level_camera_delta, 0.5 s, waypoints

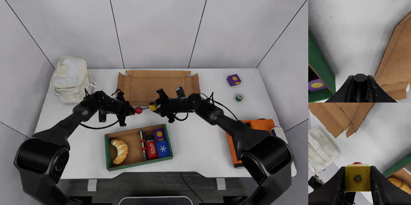R 4 703 371, -66 68 32, 36 66 -66, 27. L -100 748 368, 45 86 23, -12 -20 97, 15. Camera 856, 0 87 49, 100 0 0

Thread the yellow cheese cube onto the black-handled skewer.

R496502494497498504495 L506498498499502498485
